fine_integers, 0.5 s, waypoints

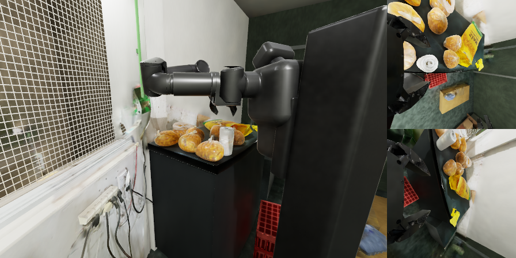R 267 -442 255, 77 29 -57, 36 -93 1, 103. L 310 94 251, 41 -52 -75, -77 -64 2, 103. Camera -599 519 416, 94 -23 -25, -24 -97 0
26691,-44153,25487,-25974,-4902,-13685,10300,30957,9365,25073,24244,-11279,8983,10289

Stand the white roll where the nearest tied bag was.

26691,-44153,25487,-25973,-4902,-13685,10300,30770,9910,26829,24219,-11281,9299,10292
